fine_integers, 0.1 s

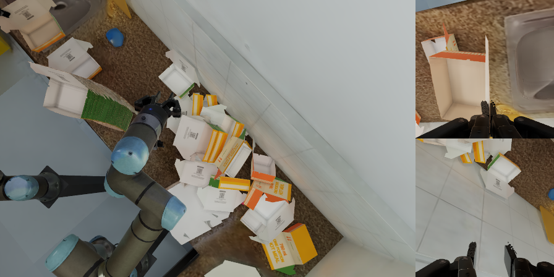R 679 -76 665, 62 32 -72, -48 87 -3, 36. L 573 802 378, 37 -28 -89, 36 92 -14, 2. Camera 564 -340 1495, 11 9 -99, 62 -78 0
67887,-7649,66472,-6069,23009,2129,3624,57321,80236,37782,4531,26572,-3070,231

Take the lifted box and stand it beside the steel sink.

67906,-7651,66455,-6079,22996,2146,3593,53868,84394,35656,3287,26736,-3561,27
